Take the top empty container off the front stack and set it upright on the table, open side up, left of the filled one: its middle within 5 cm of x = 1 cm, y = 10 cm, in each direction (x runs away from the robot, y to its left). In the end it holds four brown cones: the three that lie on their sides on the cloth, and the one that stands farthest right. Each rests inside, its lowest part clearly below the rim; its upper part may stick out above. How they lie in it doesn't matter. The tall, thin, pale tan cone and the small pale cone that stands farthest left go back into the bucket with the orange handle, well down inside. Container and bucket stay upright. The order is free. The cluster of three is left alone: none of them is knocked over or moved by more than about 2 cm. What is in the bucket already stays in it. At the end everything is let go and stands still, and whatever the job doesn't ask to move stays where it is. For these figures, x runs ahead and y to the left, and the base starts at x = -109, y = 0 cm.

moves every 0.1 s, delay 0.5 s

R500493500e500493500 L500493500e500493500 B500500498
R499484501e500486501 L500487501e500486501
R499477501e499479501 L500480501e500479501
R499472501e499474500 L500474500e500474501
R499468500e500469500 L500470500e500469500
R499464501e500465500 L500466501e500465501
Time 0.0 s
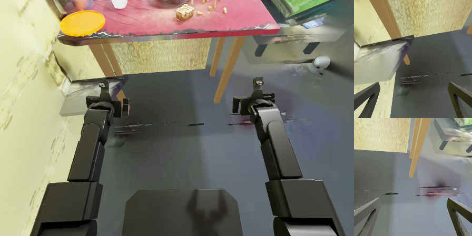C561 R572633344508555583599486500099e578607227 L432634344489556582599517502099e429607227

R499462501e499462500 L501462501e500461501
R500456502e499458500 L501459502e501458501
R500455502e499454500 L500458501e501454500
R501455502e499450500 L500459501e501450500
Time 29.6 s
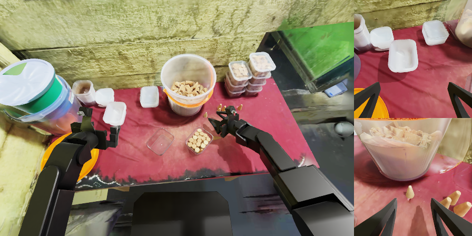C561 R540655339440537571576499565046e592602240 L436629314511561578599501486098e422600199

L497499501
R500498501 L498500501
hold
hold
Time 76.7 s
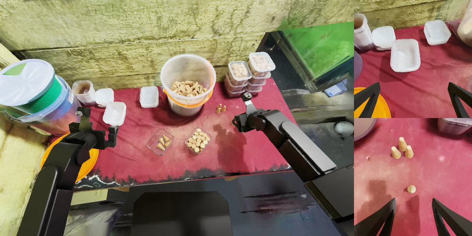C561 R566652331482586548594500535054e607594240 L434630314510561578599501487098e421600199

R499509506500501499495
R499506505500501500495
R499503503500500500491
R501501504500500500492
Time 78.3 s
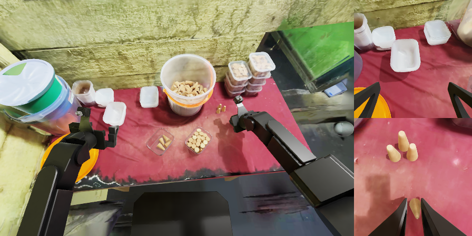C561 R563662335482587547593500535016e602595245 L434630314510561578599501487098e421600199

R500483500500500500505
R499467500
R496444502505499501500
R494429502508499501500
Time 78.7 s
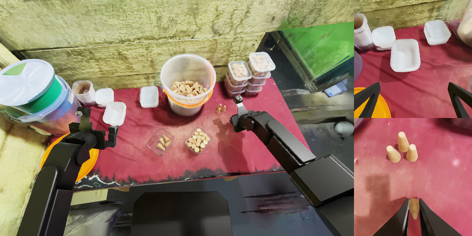C561 R563662336482587547593500536014e602595245 L434630314510561578599501487098e421600199

R492424501510497500500
R484427499511493501500
R475431500510491501500
R473432504510491501500
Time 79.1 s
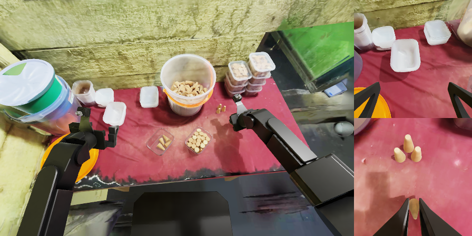C561 R560653335482588545593500537014e603595245 L434630314510561578599501487098e421600199

R464435514509493501500e486501524
R456436521508495501500e475503536
R443452528505497502500
R439465530503498502500
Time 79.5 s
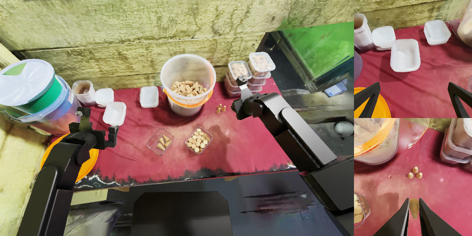C561 R554629335479583551590496543014e605593246 L434630314510561578599501487098e421600199

R442488536499499501500
R449509540495500500500
R459530542492501499500
R464539543491501499500
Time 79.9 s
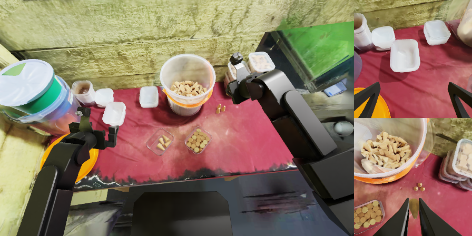C561 R540607343476579556588493547014e598593257 L434630314510561578599501487098e421600199

R473551539491501498500
R478557535491501498500
R490560520492502498500
R499558510493502498500
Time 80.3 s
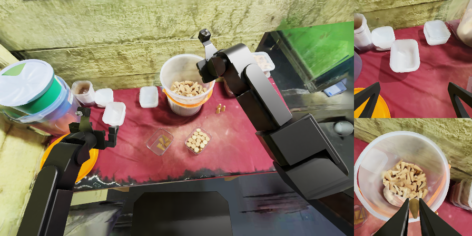C561 R517605358472579555587496549014e580591274 L434630314510561578599501487098e421600199

R505548500495501498500
R506537499496501498500
R503517499
R501507499
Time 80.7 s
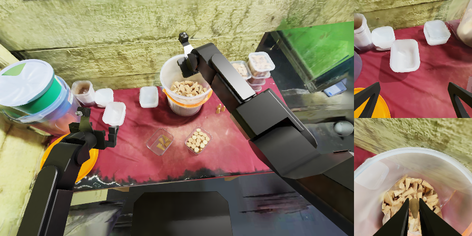C561 R506622372473582550587499549014e567586284 L434630314510561578599501487098e421600199

hold
hold
R499499500500500500516
R499499500500500500516
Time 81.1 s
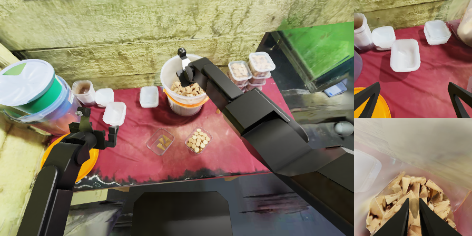C561 R507637372475585546588500548014e564585286 L434630314510561578599501487098e421600199

R500499500500500500512
hold
hold
hold
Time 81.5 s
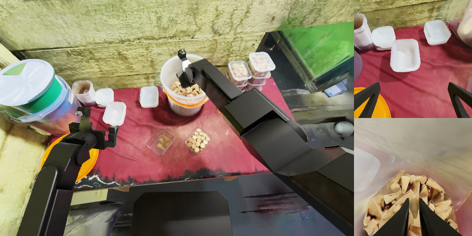C561 R507637372475585546588500548018e563585286 L434630314510561578599501487098e421600199

hold
R500482500
R500463499501500500500
R499439492507499501500
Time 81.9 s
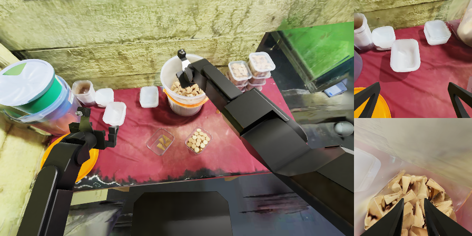C561 R507636372474585546588500548029e563585286 L434630314510561578599501487098e421600199

R500426482511499502500
R505437460512499502507
R505456440510500502506
R504475426508499502508
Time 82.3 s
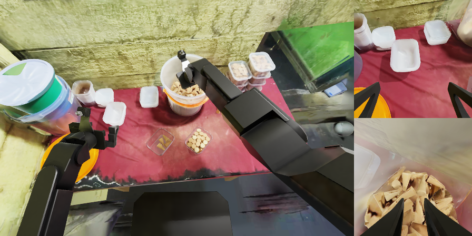C561 R506634371476587543587500548029e565586285 L434630314510561578599501487098e421600199

R503483422507498502505
R505498421504498503500
R508509422503499504500
R513525426501501503500
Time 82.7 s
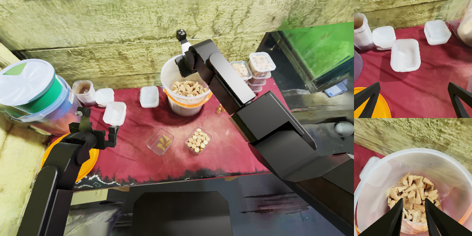C561 R508609360477581553588495547035e570591278 L434630314510561578599501487098e421600199

R514535429499501504500
R521543444498502503500
R528547456497502502500
R535536474497502501500
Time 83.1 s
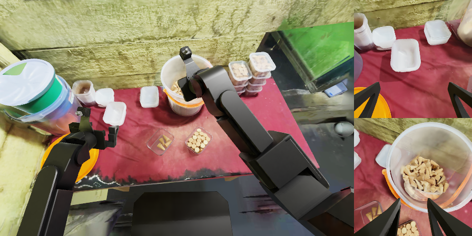C561 R510608333475577559588493546039e577601257 L434630314510561578599501487098e421600199

R538528485497502500500
R530512497
R517506497
R506504495
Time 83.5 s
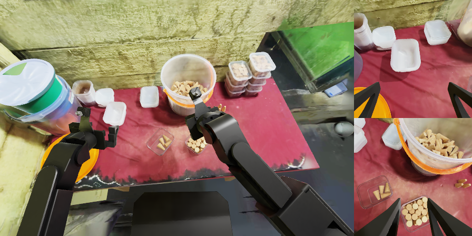C561 R515623312471575560589498545039e586605236 L434630314510561578599501487098e421600199

R505504494
R504504494
R503503496
R502500499
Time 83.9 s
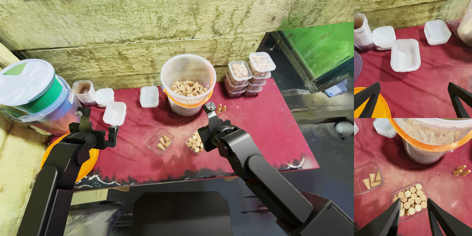C561 R524628310472575560590499544039e594603229 L434630314510561578599501487098e421600199

R502499500
hold
hold
hold
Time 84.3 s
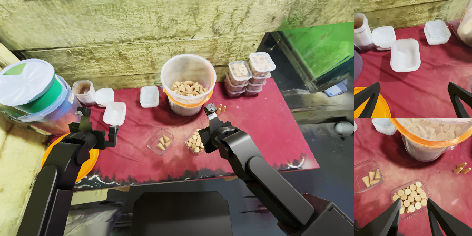C561 R524629308472576559590499544039e594603228 L434630314510561578599501487098e421600199

hold
hold
hold
hold
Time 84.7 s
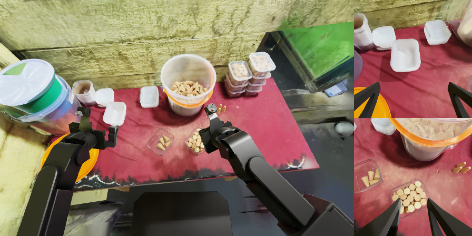C561 R525629309472576559590499544039e594603227 L434630314510561578599501487098e421600199

hold
hold
hold
hold
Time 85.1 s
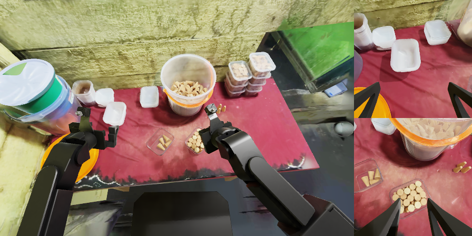C561 R525629309472576559590500544039e594603227 L434630314510561578599501487098e421600199

hold
hold
hold
hold
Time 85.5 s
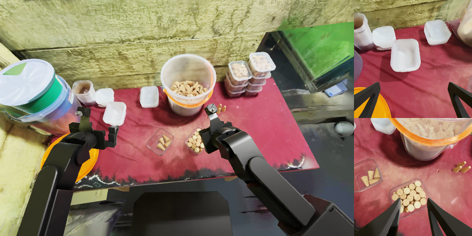C561 R525629309472576559590499544039e594602227 L434630314510561578599501487098e421600199

done
